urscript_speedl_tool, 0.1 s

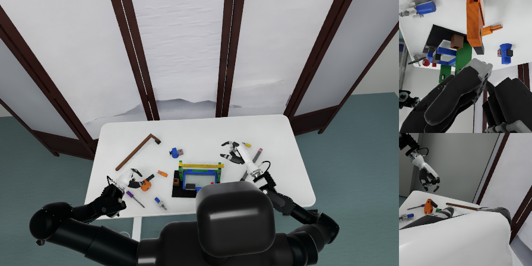R 94 921 546, -99 0 15, 15 -33 93, 37, tips -18 136 187, -13 185 188, -25 143 149, -46 148 144, -68 151 138. L -277 1041 461, 74 59 31, -43 6 90, 28, tips 44 117 189, 45 185 194, 49 130 148, 69 134 140, 89 138 129. Camera 1182, -1 82 57, 100 1 0

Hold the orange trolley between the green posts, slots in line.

speedl(in_tool([0.000, 0.000, 0.000, 0.00, 0.00, 0.00]), a=5) # right
rq_move(139) # right
set_thumb([0.000, 0.000, 0.000]) # right
set_index([0.000, 0.000, 0.000]) # right
set_middle([0.000, 0.000, 0.000]) # right
set_ring([0.000, 0.000, 0.000]) # right
set_little([0.000, 0.000, 0.000]) # right
speedl(in_tool([0.061, 0.014, -0.049, -0.08, -0.23, -0.20]), a=5) # left
rq_move(164) # left
set_thumb([0.000, 0.000, 0.000]) # left
set_index([0.000, 0.000, 0.000]) # left
set_middle([0.000, 0.000, 0.000]) # left
set_ring([0.000, 0.000, 0.000]) # left
set_little([0.000, 0.000, 0.000]) # left
